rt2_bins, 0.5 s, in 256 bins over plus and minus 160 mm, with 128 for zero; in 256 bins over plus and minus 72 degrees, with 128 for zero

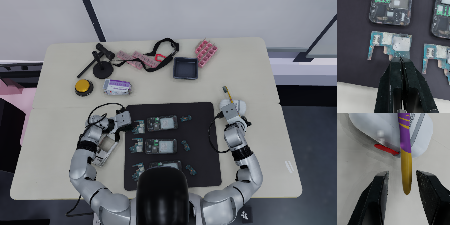R 342 -309 50, 56 -33 -76, 21 -83 51, 31. L 333 138 43, 10 -66 -75, -99 -16 1, 0. Camera -1 -19 989, 38 0 -92, -5 -100 -2

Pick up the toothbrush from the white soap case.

0 125 131 145 153 125 129 154 128 128 128 128 128 128 255
